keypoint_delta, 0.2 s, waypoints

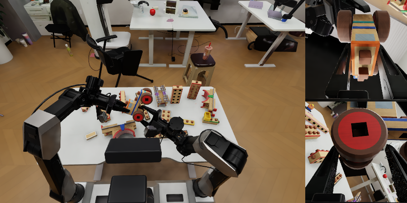R -48 540 364, -82 -12 55, 39 -83 39, 61. L -110 516 371, 92 37 -11, -6 42 91, 31. Camera 804, 1 78 63, 100 -1 0

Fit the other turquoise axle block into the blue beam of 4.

R518503488502496501499503498 L471503499493505484493530541
